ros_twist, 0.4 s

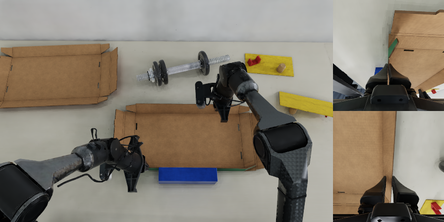R 435 -181 42, 4 -1 -100, 100 3 4, 15. L 217 63 37, 3 -38 -92, 100 1 3, 3. Camera 11 0 909, 42 0 -91, 2 -100 1

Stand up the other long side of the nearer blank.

right_twist: {linear: {x: -0.010, y: -0.001, z: 0.002}, angular: {x: 0.01, y: 0.01, z: 0.01}}
right_gripper: {position: 0.013}
left_twist: {linear: {x: 0.000, y: 0.000, z: 0.000}, angular: {x: 0.00, y: -0.03, z: -0.02}}
left_gripper: {position: 0.000}
